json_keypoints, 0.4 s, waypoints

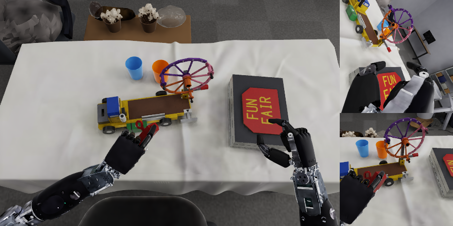R 322 -283 201, 77 60 -22, 51 -38 77, 43, tips 28 8 145, 17 73 142, 2 26 75, -14 30 76, -32 34 79. L 328 40 152, 78 -47 -42, 18 -48 86, 73, tips -16 0 142, -7 95 137, 6 33 70, 22 35 69, 39 39 69. Camera 112 -23 772, 42 0 -91, -1 -100 0
{"right": {"points": [229.4, -354.1, 227.6, 306.0, -270.7, 176.8, 338.4, -294.7, 225.5], "thumb": [28.1, 8.3, 145.5], "index": [16.9, 73.1, 142.4], "middle": [1.8, 26.4, 74.7], "ring": [-14.4, 29.6, 76.1], "little": [-31.7, 33.7, 78.9]}, "left": {"points": [234.9, 96.1, 202.2, 336.3, 17.6, 191.8, 319.7, 61.8, 111.6], "thumb": [-16.1, 0.3, 142.5], "index": [-6.7, 94.8, 137.1], "middle": [5.7, 33.1, 69.6], "ring": [22.1, 34.6, 68.6], "little": [38.7, 38.7, 69.4]}}

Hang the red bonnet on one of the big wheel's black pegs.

{"right": {"points": [229.7, -354.1, 227.3, 304.5, -269.4, 173.9, 340.3, -295.9, 227.9], "thumb": [28.1, 8.8, 145.4], "index": [16.8, 72.8, 142.3]}, "left": {"points": [230.0, 22.0, 153.3, 337.3, -34.9, 139.4, 341.1, -0.3, 107.4], "thumb": [-16.1, 0.2, 142.5]}}
